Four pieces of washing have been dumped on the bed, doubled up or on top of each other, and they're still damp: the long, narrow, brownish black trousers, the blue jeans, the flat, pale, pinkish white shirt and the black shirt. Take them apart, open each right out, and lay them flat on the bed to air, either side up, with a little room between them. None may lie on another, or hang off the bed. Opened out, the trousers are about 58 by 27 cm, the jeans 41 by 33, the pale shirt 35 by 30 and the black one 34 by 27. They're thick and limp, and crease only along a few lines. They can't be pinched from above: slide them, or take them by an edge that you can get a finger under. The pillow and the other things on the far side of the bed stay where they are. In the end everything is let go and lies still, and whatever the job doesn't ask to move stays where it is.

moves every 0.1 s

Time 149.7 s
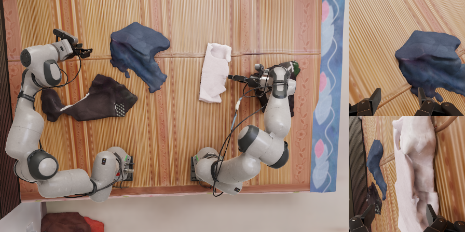C597 R592878260415550515549587490085e599755187 L398848299545586524584469456065e369755168

R498505460500489495500
R498507463500490495500
R498509464500490494500
R499507472501491495500
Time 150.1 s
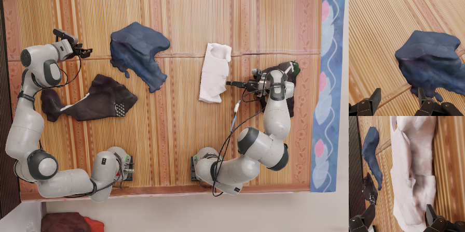C597 R591881252416553510552585492085e598753185 L398848299545586524584469456065e369755168

R499507476501492495500
R500508479501492495500
R500508480500492495500
R501508482500493496500
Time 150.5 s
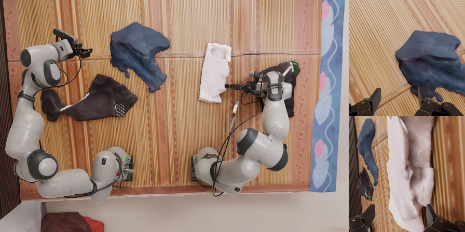C597 R589883248417555507555584494085e598752185 L398848299545586524584469456065e369755168

R501507483500493496500
R502507484501493496500
R502507484501493496500
R502506484501493497500
